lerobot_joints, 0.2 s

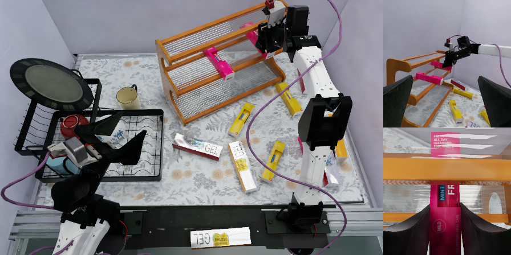R joints 2 123 120 -28 -22 -13, 593 -222 227, 78 40 -48, 47 -88 2, 36. L joints -17 9 18 28 18 -23, 168 187 362, 64 -51 58, -69 -71 13, 91. Camera -183 23 941, 50 1 -86, -1 -100 -2
{"right_j1.pos": 2.4, "right_j2.pos": 122.8, "right_j3.pos": 119.7, "right_j4.pos": -27.5, "right_j5.pos": -22.3, "right_j6.pos": -13.3, "right_grip.pos": 40, "left_j1.pos": -17.4, "left_j2.pos": 8.6, "left_j3.pos": 18.1, "left_j4.pos": 27.8, "left_j5.pos": 18.2, "left_j6.pos": -22.6, "left_grip.pos": 100}

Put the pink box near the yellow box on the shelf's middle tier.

{"right_j1.pos": 2.8, "right_j2.pos": 125.6, "right_j3.pos": 117.5, "right_j4.pos": -25.7, "right_j5.pos": -21.1, "right_j6.pos": -12.5, "right_grip.pos": 33, "left_j1.pos": -17.4, "left_j2.pos": 8.6, "left_j3.pos": 18.1, "left_j4.pos": 27.8, "left_j5.pos": 18.2, "left_j6.pos": -22.6, "left_grip.pos": 100}
